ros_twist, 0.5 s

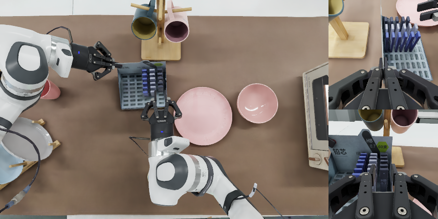R 578 10 124, 96 4 -27, 5 -100 2, 32. L 680 157 129, 0 -77 -64, -100 -1 0, 3. Camera 439 -1 854, 12 0 -99, -1 -100 0

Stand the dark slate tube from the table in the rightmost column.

right_twist: {linear: {x: -0.092, y: 0.029, z: 0.055}, angular: {x: -0.59, y: -0.04, z: -0.05}}
right_gripper: {position: 0.031}
left_twist: {linear: {x: 0.000, y: 0.000, z: 0.000}, angular: {x: 0.00, y: 0.00, z: 0.00}}
left_gripper: {position: 0.000}
